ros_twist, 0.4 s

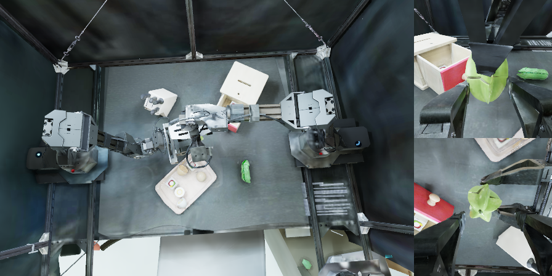R 33 9 169, 0 0 -100, -16 99 0, 61. L 30 9 118, 15 -99 0, -99 -15 1, 41. Camera -197 -21 1030, 24 -1 -97, -7 -100 0

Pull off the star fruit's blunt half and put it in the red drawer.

right_twist: {linear: {x: -0.001, y: -0.002, z: -0.031}, angular: {x: 0.00, y: 0.00, z: 0.00}}
right_gripper: {position: 0.062}
left_twist: {linear: {x: 0.000, y: 0.000, z: 0.000}, angular: {x: 0.00, y: 0.00, z: 0.00}}
left_gripper: {position: 0.020}
